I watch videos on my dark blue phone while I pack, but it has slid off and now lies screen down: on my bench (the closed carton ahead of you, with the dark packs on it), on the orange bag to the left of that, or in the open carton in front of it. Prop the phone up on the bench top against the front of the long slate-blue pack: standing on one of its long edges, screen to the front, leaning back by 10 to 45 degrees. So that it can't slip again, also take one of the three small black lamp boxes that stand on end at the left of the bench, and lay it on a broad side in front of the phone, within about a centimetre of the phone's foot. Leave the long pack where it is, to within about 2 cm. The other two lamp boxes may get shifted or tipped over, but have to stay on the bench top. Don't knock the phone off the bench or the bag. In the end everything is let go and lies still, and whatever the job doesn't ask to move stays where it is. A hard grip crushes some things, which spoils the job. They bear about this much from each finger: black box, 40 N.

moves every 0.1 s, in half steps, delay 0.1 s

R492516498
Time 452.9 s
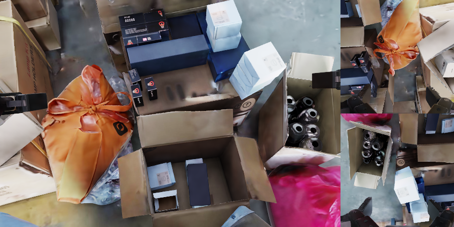C567 R584624318498588548400501494088 L430624306498587549400501493087

R485532496496500499500
R467570491492500498500
R456596488488500499500
R444622484486500498500
R442626484486502498500
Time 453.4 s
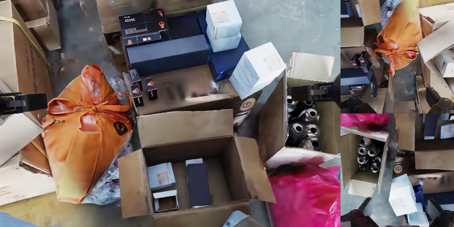C567 R576641316499591542400502494088 L430624306498587549400501493087

R440632483486502498500
R441632482484502498500
R438632483484500498500
R438632483484500498500
R440634483486500498500
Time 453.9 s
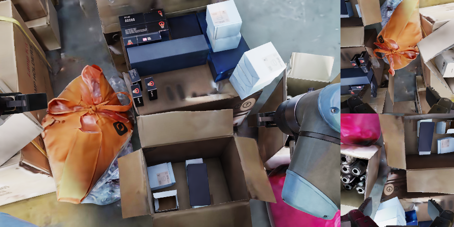C567 R562671312501595531400503495088 L430624306498587549400501493087

R441634482484500498500
R441634482484500498500
R438632483484502498500
R438632483486502498500
R439632481484502498500
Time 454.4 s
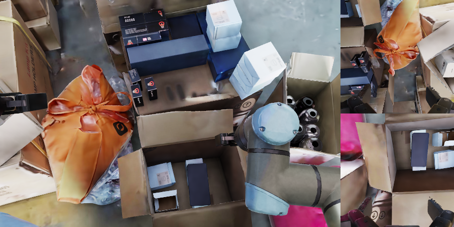C567 R549701309503598520400504495088 L430624306498587549400501493087

R441634482484500498500
R441634482484500498500
R439634481486500498500
R439632479484500498500
R445634483486500498500
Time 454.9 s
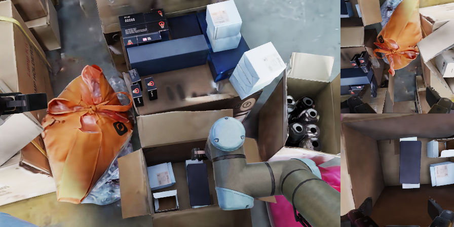C567 R535732304505600508400505495088 L430624306498587549400501493087

R450634486487502496500
R465638490492502498500
R477638494
R493626496
R497610497
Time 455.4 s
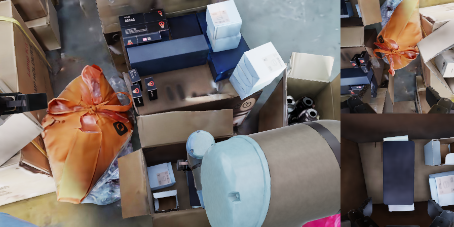C567 R527763302506600502400506495088 L430624306498587549400501493087

R501572498
R500544500
R500516500
R499508502
hold
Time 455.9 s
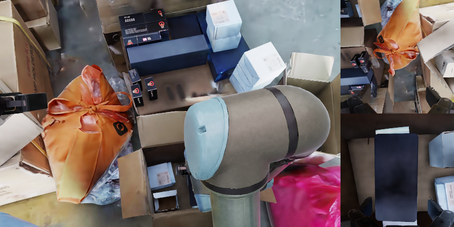C567 R527773302506600502400506495088 L430624306498587549400501493087

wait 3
R505506497498500508500
R509512496500498515500
R510512494500500515500
R507514496501500513500
R507516496501500513500
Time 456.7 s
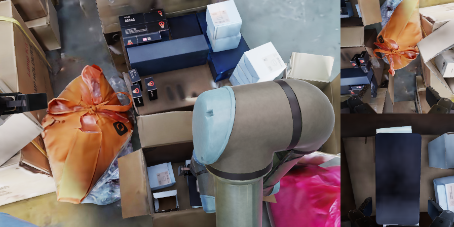C567 R529775302498600501400498495088 L430624306498587549400501493087

R507514498502498509500
R503512497
R500514500499500502500
R500516500
R499514502
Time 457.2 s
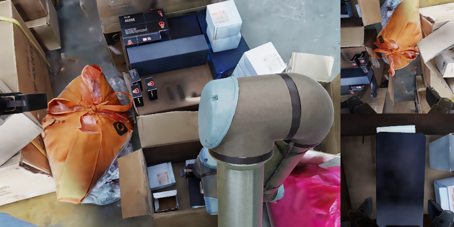C567 R530779301493600501400493494088 L430624306498587549400501493087

R499510502
R499510502
R500508500
R498508499
R498506499
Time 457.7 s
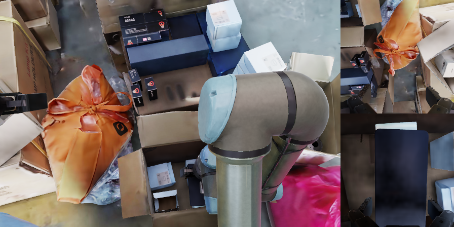C567 R529781301493600501400493494088 L430624306498587549400501493087

R498506501
R499506502
R499506502
R500504500
hold
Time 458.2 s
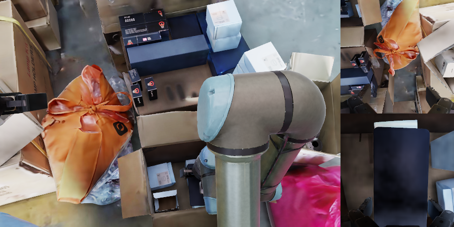C567 R529782301493600501400493494088 L430624306498587549400501493087

R500496500
R500492500
R500492500
R500496500
hold
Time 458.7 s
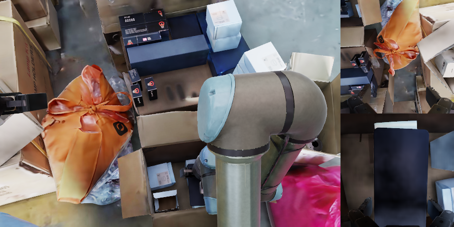C567 R529781301493600502400493494088 L430624306498587549400501493087

hold
R500498500500500500460
R500498500500500500460
R500498500500500500460
R500500500500500500460
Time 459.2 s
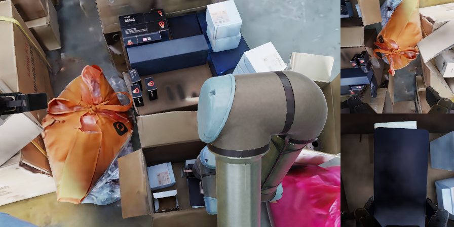C567 R529781301493600502400493494078 L430624306498587549400501493087

R500500500500500500460
R500500500500500500460
hold
hold
R500494500 L500500500500500500460
R500488500 L500500500500500500460
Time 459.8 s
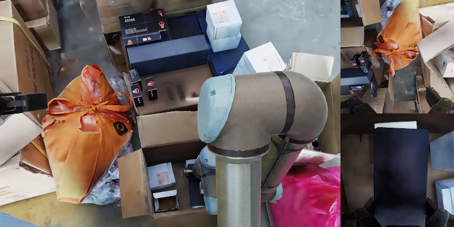C567 R529781301493600502400493494078 L430624306498587549400501493087

R498466499 L500500500500500500460
R499450498 L500500500500500500460
R495422495 L500500500500500500473
R495408495 L500498500500500500484
R493394494
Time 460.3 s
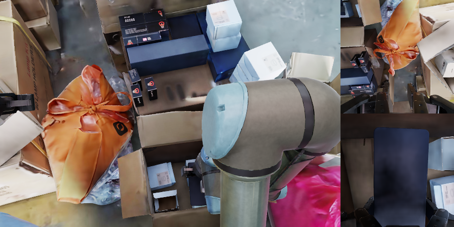C567 R529768300493600501400493494078 L430624306498587549400501493031

R495392495
R495390495
R495390496
R495390496
R496390499
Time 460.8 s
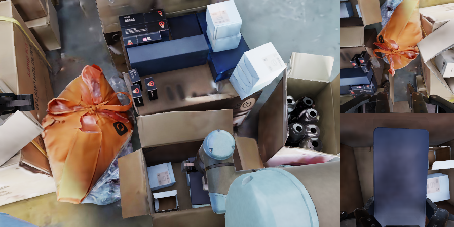C567 R528743299493600501400493494078 L430624306498587549400501493030

R492394506501500502490
R487398515501498504490
R476410533499498512490
R470418548498496516490
R461430566496496524490 L512508508497500495500
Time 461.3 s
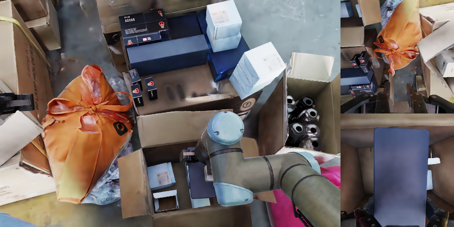C567 R524721304487599500401487493078 L430624306498587549400501493030

R456434575497494526490 L524518517495500488500
R453440580496494528490 L554538538489502474500
R453440580496494528490 L573552549485504465500
R453440580494494528490 L594566564479504457500
R453440580494494528490 L598568567479504455500
